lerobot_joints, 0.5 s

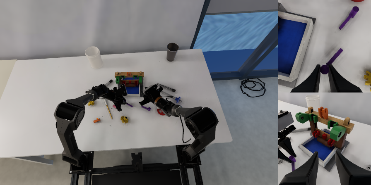R joints 31 97 -33 -12 -36 6, 362 -75 133, 76 53 -39, 58 -81 3, 31. L joints -22 111 -65 -45 38 91, 339 58 43, 9 -49 -87, -98 -19 0, 15. Camera -124 -39 979, 49 0 -87, -5 -100 -3
{"right_j1.pos": 30.9, "right_j2.pos": 96.7, "right_j3.pos": -33.4, "right_j4.pos": -11.8, "right_j5.pos": -35.7, "right_j6.pos": 6.0, "right_grip.pos": 32, "left_j1.pos": -22.4, "left_j2.pos": 111.2, "left_j3.pos": -64.9, "left_j4.pos": -44.5, "left_j5.pos": 38.4, "left_j6.pos": 90.7, "left_grip.pos": 15}

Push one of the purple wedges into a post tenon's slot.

{"right_j1.pos": 30.9, "right_j2.pos": 96.7, "right_j3.pos": -33.4, "right_j4.pos": -11.8, "right_j5.pos": -35.7, "right_j6.pos": 6.0, "right_grip.pos": 31, "left_j1.pos": -22.2, "left_j2.pos": 108.3, "left_j3.pos": -66.4, "left_j4.pos": -41.3, "left_j5.pos": 42.2, "left_j6.pos": 86.4, "left_grip.pos": 0}
